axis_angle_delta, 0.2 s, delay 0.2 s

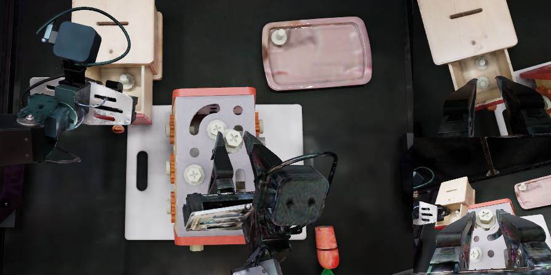R 49 -26 272, 88 17 -44, 5 -96 -27, 30. L 157 178 130, 53 -12 -84, -20 -98 1, 26. Camera 1 4 698, 12 1 -99, 0 -100 -1

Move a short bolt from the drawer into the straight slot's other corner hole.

right position: -5.3 -0.5 -1.4; rotation: -0.37 -0.44 0.82 15.2; gripper: 0.0
left rotation: -0.16 0.83 -0.54 0.1; gripper: 2.5
